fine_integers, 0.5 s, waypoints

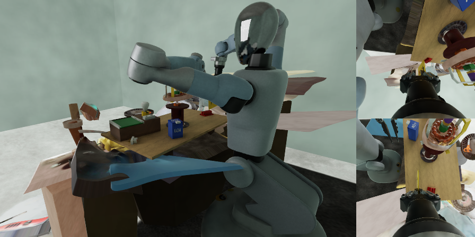R 390 -314 815, 3 15 -99, 100 -5 2, 5. L 307 -110 848, 18 -81 -56, 98 20 2, 22. Camera -327 901 1052, 63 -72 -29, -75 -66 -1
39046,-31389,81502,-22098,-21036,-1898,499,30668,-11033,84820,14455,17502,-7399,2181

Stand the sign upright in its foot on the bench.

49367,-36184,77701,-23447,-18368,-2999,0,30684,-10985,84812,14469,17502,-7358,2158
